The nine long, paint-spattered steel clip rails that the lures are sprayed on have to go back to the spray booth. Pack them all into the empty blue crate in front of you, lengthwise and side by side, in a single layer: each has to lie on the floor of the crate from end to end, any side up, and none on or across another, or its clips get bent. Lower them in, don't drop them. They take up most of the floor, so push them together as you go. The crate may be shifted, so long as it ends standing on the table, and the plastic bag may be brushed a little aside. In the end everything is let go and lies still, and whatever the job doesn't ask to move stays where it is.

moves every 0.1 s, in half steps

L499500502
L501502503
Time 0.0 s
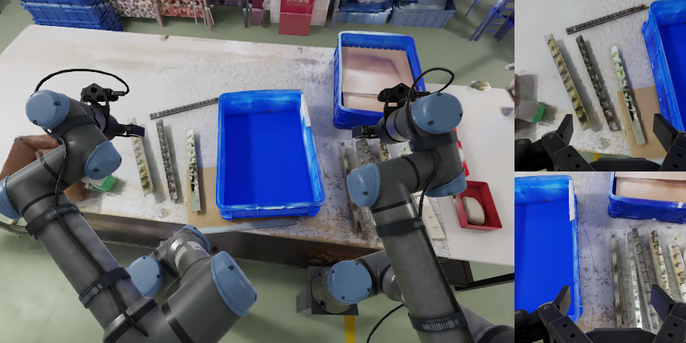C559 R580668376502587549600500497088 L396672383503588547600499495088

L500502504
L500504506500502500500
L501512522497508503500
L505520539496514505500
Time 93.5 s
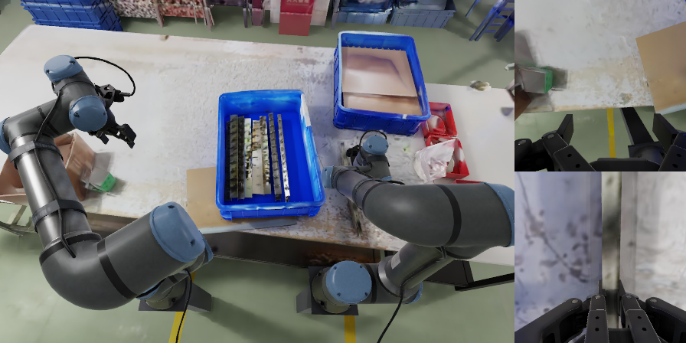C559 R594770384500600500600500500013 L381690386500600500598500480087

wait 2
R499496502
R499492502
R499470502
R501450503
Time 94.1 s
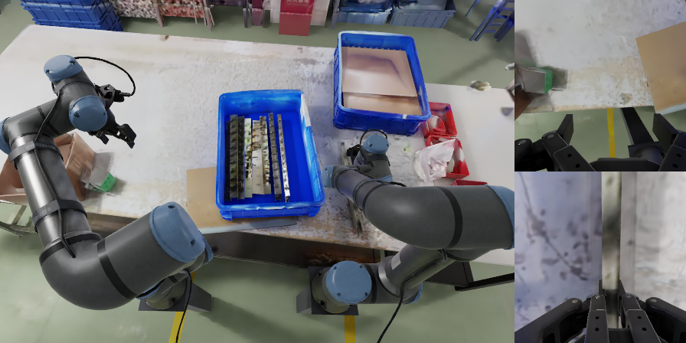C559 R594769384500600499600500500013 L381690386500600500598500480087

R501412503
R501390503
R498364504
R498360504
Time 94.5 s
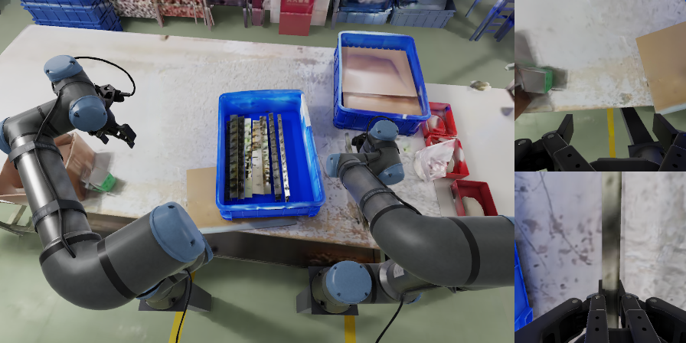C559 R594748384500600499600500500013 L381690386500600500598500480087

R480360516
R462368527
R428400552
R407428565501498498490
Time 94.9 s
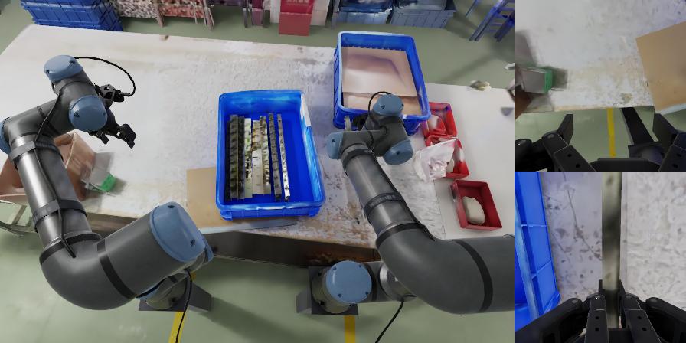C559 R586727390500600500600500500013 L381690386500600500598500480087

R387468578
R384486579
R381500580500498500490
R381498582
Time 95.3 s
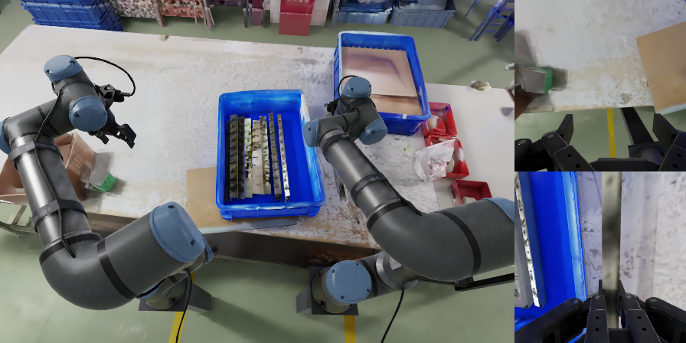C559 R565724404500600500600500501013 L381690386500600500598500480087

R380498584
R381500582500498500490
R381500580
R382502578
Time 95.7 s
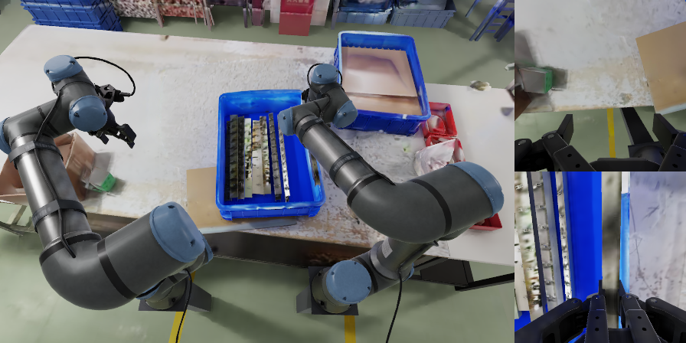C559 R544724418500600500600500502013 L381690386500600500598500480087

R403518565500498500490
R424536550
R463540526
R481530514
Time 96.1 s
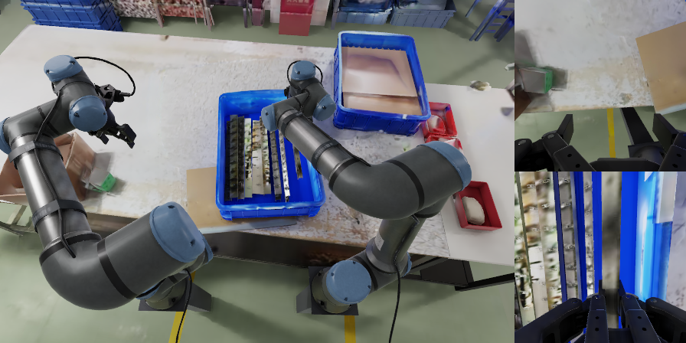C559 R532729426500600500600500503013 L381690386500600500598500480087

R499514502
R499508502
hold
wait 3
R500522500
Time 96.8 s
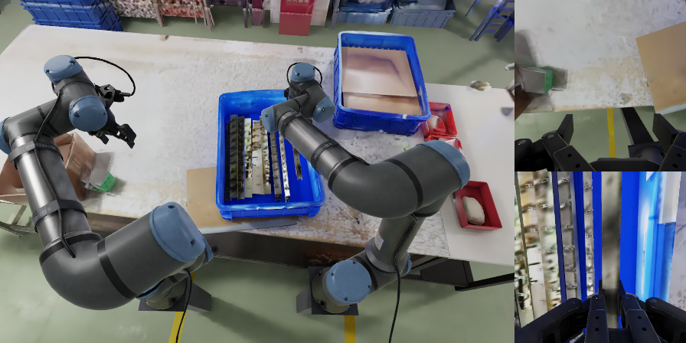C559 R532731427500600500600500503013 L381690386500600500598500480087

R500542500
R501582498
R500600500
R501612498
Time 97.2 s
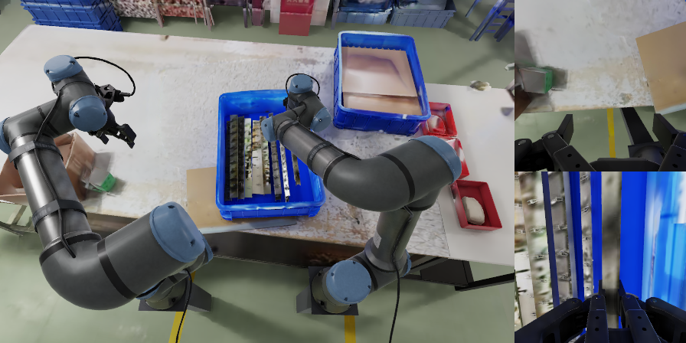C559 R532743427500600500600500503013 L381690386500600500598500480087

R500604500
R500588500
R500574500
R500560500
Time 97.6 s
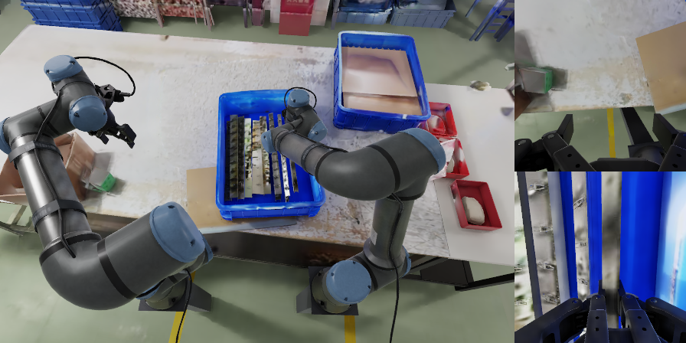C559 R532760427500600500600500503013 L381690386500600500598500480087

R501558498
R501542498
R501528498
R500510500500500500514
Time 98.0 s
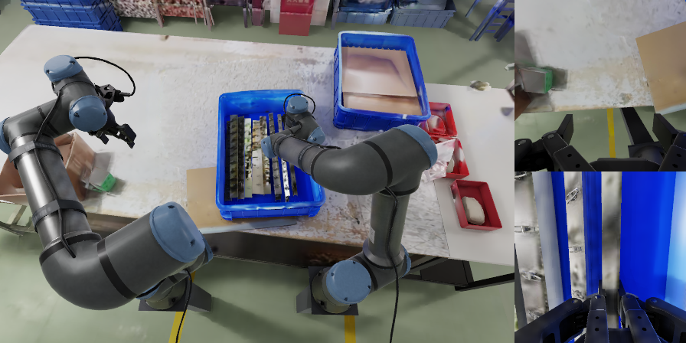C559 R532767427500600500600500503013 L381690386500600500598500480087

R500504500500500500508
R501500498500500500508
hold
hold
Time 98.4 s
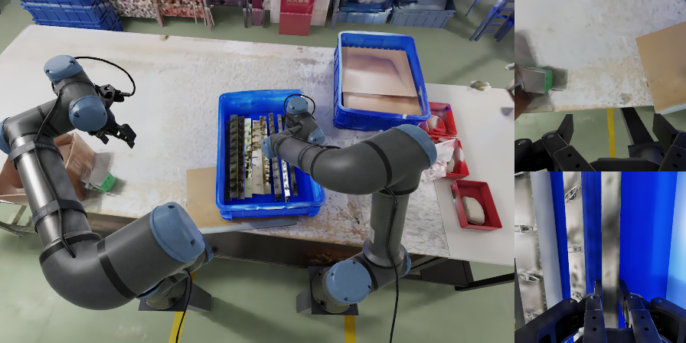C559 R532768427500600500600500503021 L381690386500600500598500480087

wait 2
R500494500
R500488500
R500458500
R499430502
R500388500
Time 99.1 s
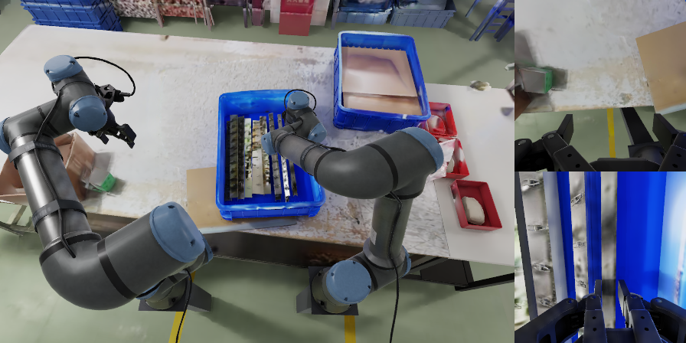C559 R532759426500600500600500503021 L381690386500600500598500480087

R503366497
R516352483
R528356470
R550370449500506500515
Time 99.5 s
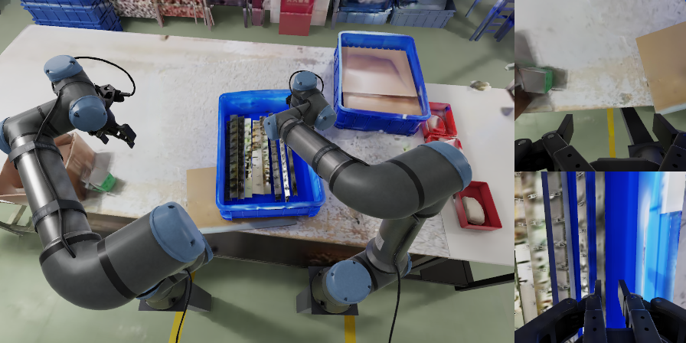C559 R535734423500600500600500503021 L381690386500600500598500480087

R559380438502512501515
R575398421500516500526
R580410414500514500514
R588418409500514500523
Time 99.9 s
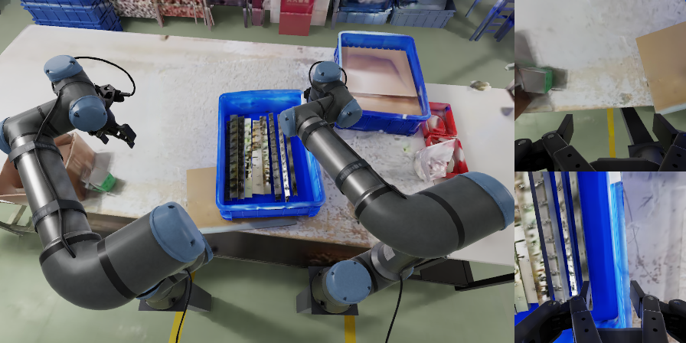C559 R548716409500600500600500495048 L381690386500600500598500480087

R587420407500514500512
R587420407500514500523
R587420407500514500512
R582426415500512500521
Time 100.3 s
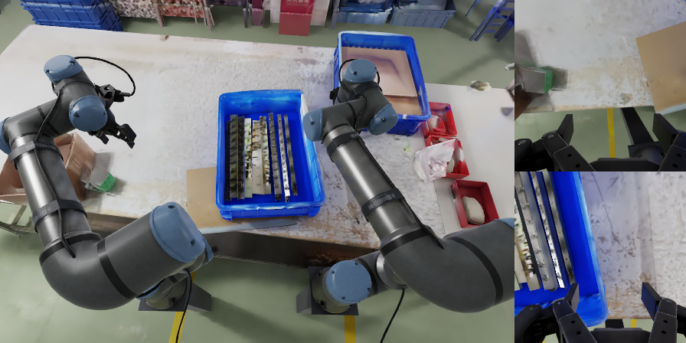C559 R563701393500600500599500486072 L381690386500600500598500480087

R575434421500510500510
R556448439500508500514
R547456450500508500505
R527474472500504500506
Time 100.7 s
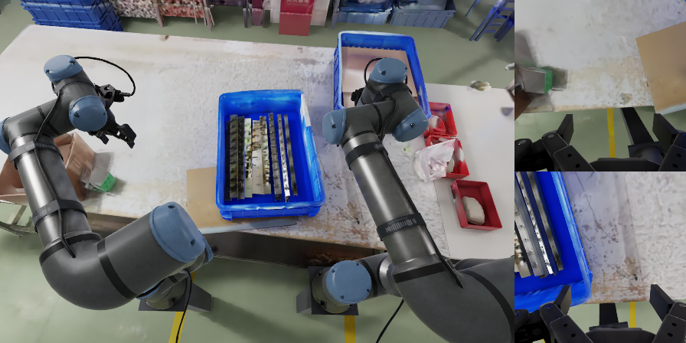C559 R574692382500600500598500481086 L381690386500600500598500480087

R519484482
R507494494
R504496495497502501500
hold
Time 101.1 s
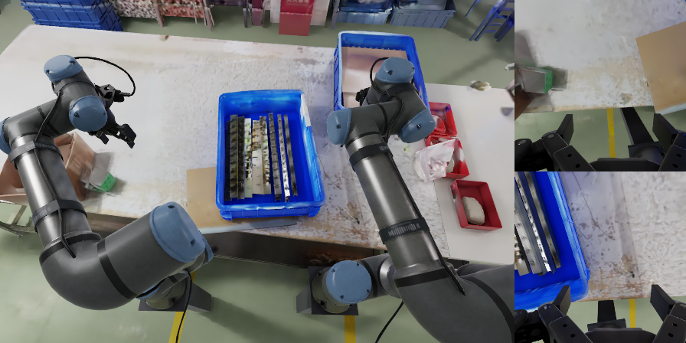C559 R575690380500600500598500480088 L381690386500600500598500480087

R501498498
hold
hold
hold
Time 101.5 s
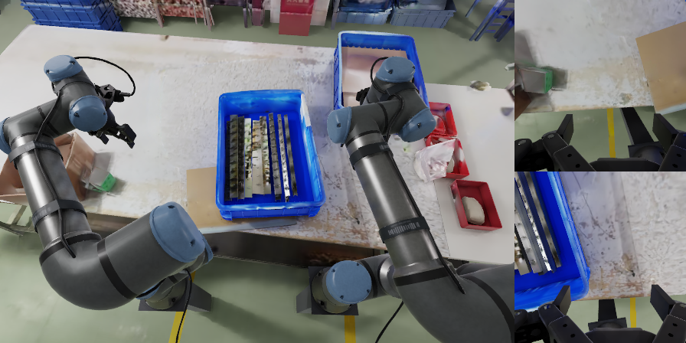C559 R575690380500600500598500480088 L381690386500600500598500480087

hold
hold
hold
hold
